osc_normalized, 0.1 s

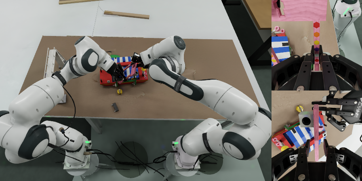R 396 -13 333, 25 55 -79, 15 79 60, 35. L 331 48 269, -14 -61 -78, -99 11 9, 11. Camera -189 -7 1126, 46 -1 -89, 0 -100 2

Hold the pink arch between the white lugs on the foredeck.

[-0.003, -0.005, 0.005, 0.000, 0.000, 0.000, 0.22, 0.000, 0.000, 0.000, 0.000, 0.000, 0.000, 1.00]
